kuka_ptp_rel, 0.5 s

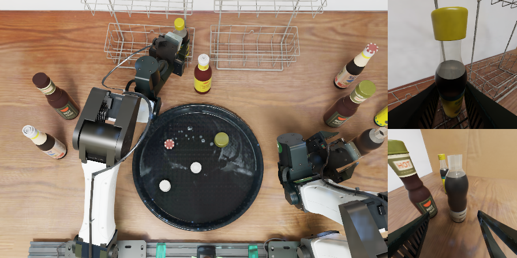R joints 16 86 15 21 72 51, 255 -345 106, 45 -87 -23, -89 -45 -5, 84. L joints -14 138 70 64 13 4, 577 74 111, 89 -45 -6, -45 -89 -7, 41. Camera 28 30 896, 34 1 -94, 0 -100 0

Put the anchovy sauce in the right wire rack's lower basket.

R: PTP_REL {A1 -0.29, A2 0.21, A3 -0.60, A4 2.13, A5 -0.19, A6 -1.52}
R: GRIP(84.1)
L: PTP_REL {A1 0.26, A2 0.06, A3 2.25, A4 -8.88, A5 0.60, A6 -1.15}
L: GRIP(0.0)
